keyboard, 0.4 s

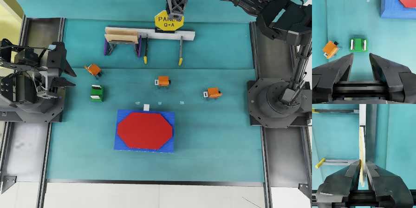R 54 698 509, -21 98 0, 4 1 100, 4. L -264 646 228, 49 87 -1, -1 0 -100, 25. Camera 869, 0 97 22, 100 0 0

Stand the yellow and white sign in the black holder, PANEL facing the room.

R> s1 i1 l1 x4
